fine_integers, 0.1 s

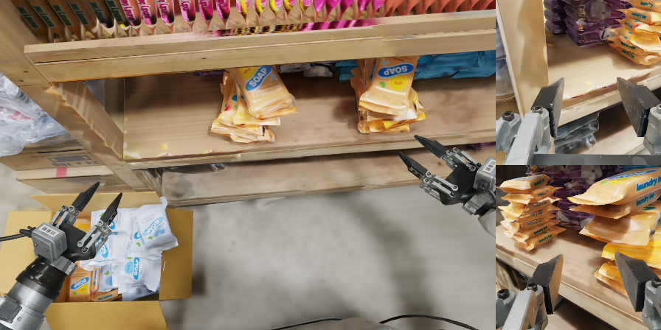R 359 -277 112, 83 53 -16, 53 -85 -6, 49. L 382 282 102, 79 -59 -19, -59 -81 7, 48. Camera 174 64 772, 30 -6 -95, -19 -98 0
35881,-27676,11186,-20618,-5323,-17147,4880,38172,28224,10157,20428,-5969,16489,4797

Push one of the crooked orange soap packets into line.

36384,-25037,10852,-20352,-5520,-16938,4461,38949,25561,10122,20035,-6131,16404,4540
